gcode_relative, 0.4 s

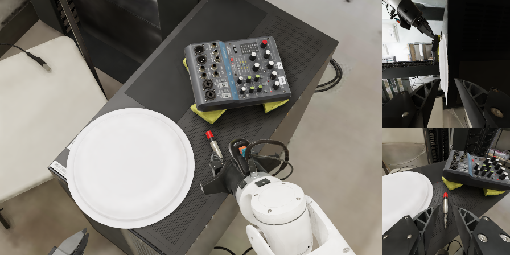R 436 -120 49, 75 12 -65, 18 -98 2, 28. L 349 178 7, 74 -66 -11, -9 7 -99, 30. Camera 111 16 902, 42 -9 -90, -21 -98 0

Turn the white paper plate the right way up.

T1 G91 G1 X0.0 Y0.0 Z0.0 A0.0 B0.0 C0.0 S26.8
T2 G91 G1 X8.4 Y-8.2 Z-0.6 A0.0 B0.0 C0.0 S29.9
